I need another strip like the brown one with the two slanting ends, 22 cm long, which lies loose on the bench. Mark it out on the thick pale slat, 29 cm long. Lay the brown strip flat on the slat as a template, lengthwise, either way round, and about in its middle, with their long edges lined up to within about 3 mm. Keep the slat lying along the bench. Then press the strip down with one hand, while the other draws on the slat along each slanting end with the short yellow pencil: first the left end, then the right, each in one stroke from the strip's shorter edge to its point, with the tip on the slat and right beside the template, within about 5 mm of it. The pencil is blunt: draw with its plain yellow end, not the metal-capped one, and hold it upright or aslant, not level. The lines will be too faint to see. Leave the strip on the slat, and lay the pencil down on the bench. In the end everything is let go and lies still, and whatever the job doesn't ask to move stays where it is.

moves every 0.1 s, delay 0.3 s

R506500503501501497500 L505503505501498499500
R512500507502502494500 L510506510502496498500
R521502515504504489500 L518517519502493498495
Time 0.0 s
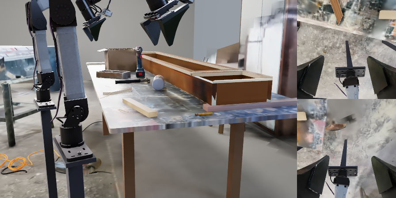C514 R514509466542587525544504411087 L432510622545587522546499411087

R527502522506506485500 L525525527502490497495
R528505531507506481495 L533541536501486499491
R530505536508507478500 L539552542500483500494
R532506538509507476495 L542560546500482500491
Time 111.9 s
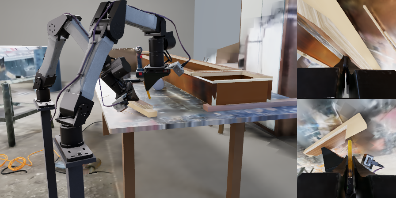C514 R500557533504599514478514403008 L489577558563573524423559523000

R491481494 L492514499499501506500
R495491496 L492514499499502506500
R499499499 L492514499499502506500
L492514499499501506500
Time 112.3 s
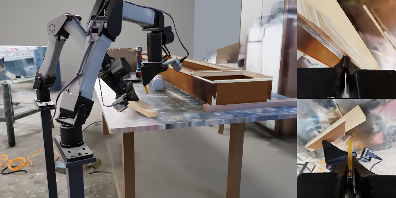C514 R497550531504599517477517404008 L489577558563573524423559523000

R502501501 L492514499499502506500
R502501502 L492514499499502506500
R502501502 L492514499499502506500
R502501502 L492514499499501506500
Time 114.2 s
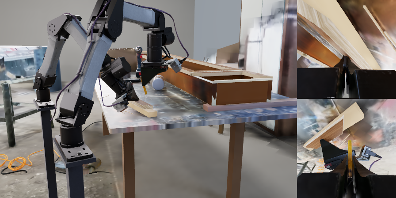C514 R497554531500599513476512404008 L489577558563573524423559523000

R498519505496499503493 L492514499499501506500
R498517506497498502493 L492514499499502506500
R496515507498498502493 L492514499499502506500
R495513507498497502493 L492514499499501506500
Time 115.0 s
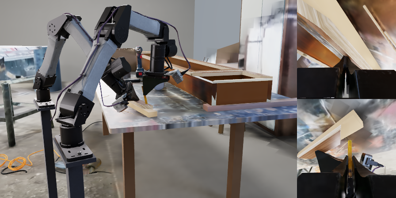C514 R498563532495600507476506403008 L489577558563573525423559523000

R492509505498497502493 L492514499499501506500
R493507503 L492514499499502506500
R493507502 L492514499499502506500
R493507501 L492514499499502506500
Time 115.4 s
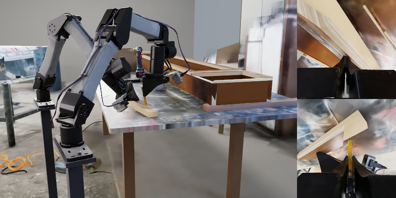C514 R498564534495600507477505403008 L489577558563573525423559523000

R493507501 L492515499499502506500
R494506500 L492514499499501506500
R495504500 L492514499499501506500
R498501499 L492514499499501506500
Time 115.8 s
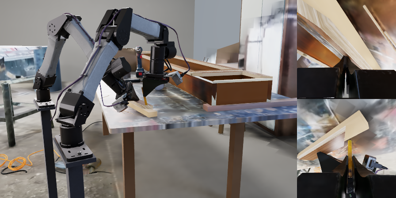C514 R497565535495600506478505403008 L489577558563573525423559523000

R499500498 L492514499499502506500
L492514499499501506500
R499500498 L492514499499502506500
R499500498 L492514499499501506500
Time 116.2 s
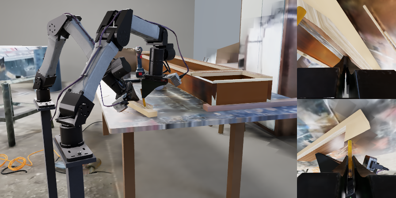C514 R496566535494600505479504402008 L489577558563573525423559523000

L492514499499501506500
L492514499499502506500
L492514499499502506500
L492514499499501506500
L492514499499502506500
L492514499499502506500
L492514499499502506500
R499501502 L492514499499501506500
R498503504 L492514499499501506500
R498504506500499500493 L492514499499502506500
R497504508 L492514499499501506500
R497504509501498499493 L492514499499501506500
R497503509 L492514499499501506500
R498502507 L492514499499502506500
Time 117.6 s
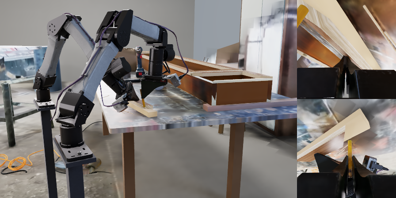C514 R496567536493600504480503402008 L489577558563573525423559523000

R500502506 L492514499499502506500
R502502505 L492514499499501506500
R502503505501500499493 L492514499499501506500
R502504505 L492514499499502506500
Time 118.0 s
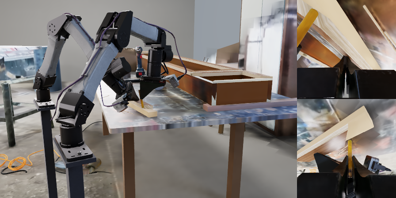C514 R494568537493600504482502402008 L489577558563573525423559523000

R502504504501500500493 L492514499499502506500
R502503505 L492514499499501506500
R502501505 L492514499499501506500
R502500505 L492514499499501506500
R502499504 L492514499499501506500
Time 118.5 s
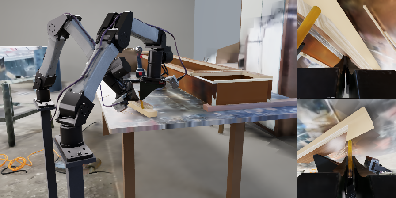C514 R494569537492600503481501402008 L489577558563573525423559523000

R502500504 L492514499499502506500
R502500504 L492514499499502506500
R502500504 L492514499499501506500
R502500504 L492514499499501506500
R501501503 L492514499499502506500
R501501502 L492514499499502506500
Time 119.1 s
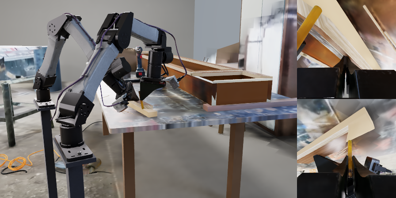C514 R494569537492600503482502402008 L489577558563573525423559523000

R501501502 L492514499499501506500
L492514499499501506500
L492514499499502506500
L492514499499502506500
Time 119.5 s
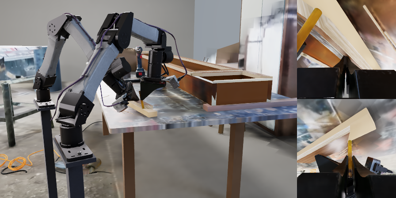C514 R495569538493600504482503402008 L489577558563573525423559523000

L492514499499501506500
L492514499499501506500
R500501499 L492514499499502506500
R500502498 L492514499499501506500
R500502498 L492514499499502506500
R499502498 L492514499499501506500
R499502498 L492514499499501506500
R500502498 L492514499499501506500
R502502497499501500493 L492514499499502506500
R505502496 L492514499499502506500
R507502495499502499493 L492514499499501506500
R509502495499503499493 L492514499499501506500
R510502495499503499493 L492514499499502506500
R512501494499503499493 L492514499499502506500
R514501494499504499493 L492514499499501506500
R515500493500504499493 L492514499499501506500
R516500493500504499493 L492514499499501506500
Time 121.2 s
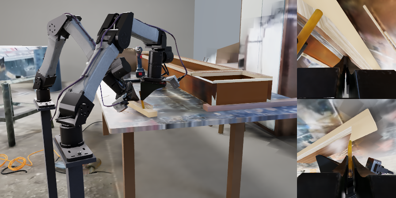C514 R495569538493600505481503402008 L489577558563573525423559523000

R517500493500505499493 L492514499499501506500
R516500494500504499493 L492514499499501506500
R516500494500504498493 L492514499499502506500
R516500495499504498493 L492514499499501506500
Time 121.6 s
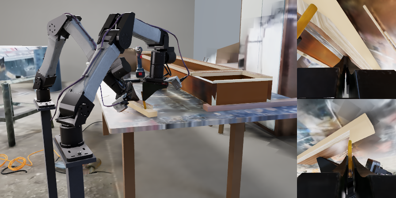C514 R498569537493600505479504402008 L489577558563573525423559523000

R517500495499504498493 L492514499499502506500
R518500494499504498493 L492514499499502506500
R518500492499504498493 L492514499499502506500
R519500492499505497493 L492514499499501506500
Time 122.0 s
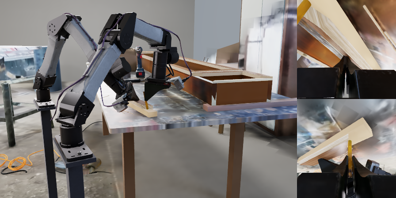C514 R500569536492599506476504403008 L489577558563573525423559523000

R519500492499505497493 L492514499499501506500
R516500493499504497493 L492514499499502506500
R514500495499503497493 L492514499499501506500
R512500496499502497493 L492514499499501506500
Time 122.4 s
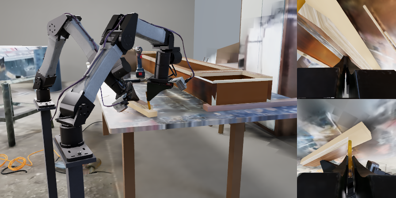C514 R502569535492599507474505404008 L489577558563573525423559523000

R511500496499502497493 L492514499499502506500
R511500496499502497493 L492514499499501506500
R511500496499502497493 L492514499499501506500
R510500496499502497493 L492514499499501506500
R508500497499502498493 L492514499499501506500
R504500498 L492514499499501506500
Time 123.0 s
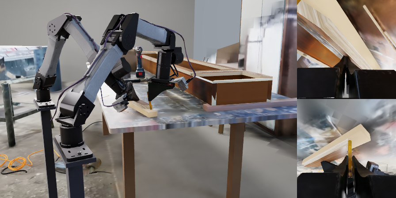C514 R503569535493599507473505404008 L489577558563573525423559523000

L492514499499502506500
L492514499499501506500
L492514499499501506500
L492514499499501506500
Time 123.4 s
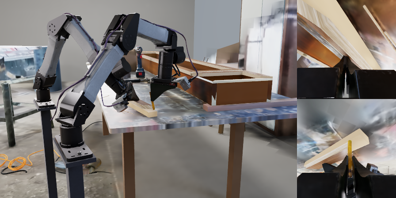C514 R506569534495600507472505404008 L489577558563573525423559523000

R499497499 L492514499499501506500
R499495498500500499493 L492514499499501506500
R499489497501500498493 L492514499499502506500
R498483496502500498493 L492514499499501506500
R499473495504501496493 L492514499499501506500
R499463493506501495493 L492514499499501506500
R507449494510500488493 L496506499499501503500
R514438496514499482493 L500498499499500500500
R528447500514495473493 L500492499499500498500
R538462502512492466493 L500487499498500497500
